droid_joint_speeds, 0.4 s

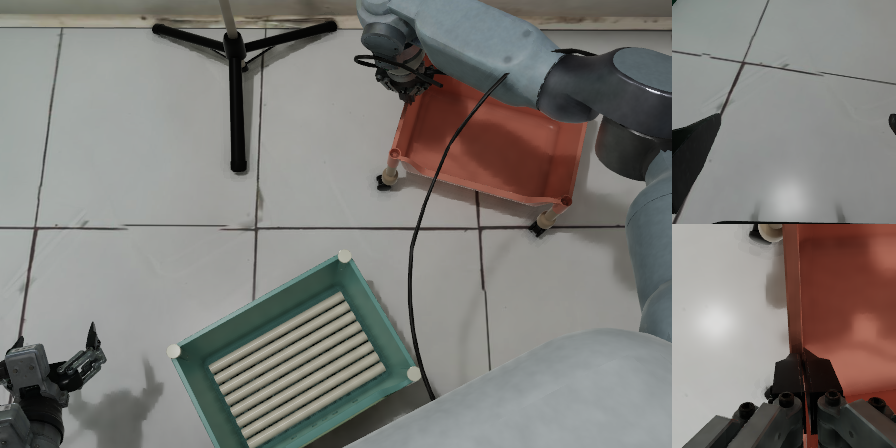R joints -8 58 -42 55 143 -22 76, 544 -319 149, -6 -18 -98, -67 -72 17, 3. L joints 94 -64 -46 -107 -17 25 22, 416 339 221, 78 -19 -60, -25 -97 -1, 101. Camera 116 35 1197, 26 -13 -96, -44 -90 0

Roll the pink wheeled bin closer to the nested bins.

[-0.06, -0.06, -0.13, 0.48, -0.08, 0.01, 0.04, 1.00, 0.00, 0.00, 0.00, 0.00, 0.00, 0.00, 0.00, 0.00]
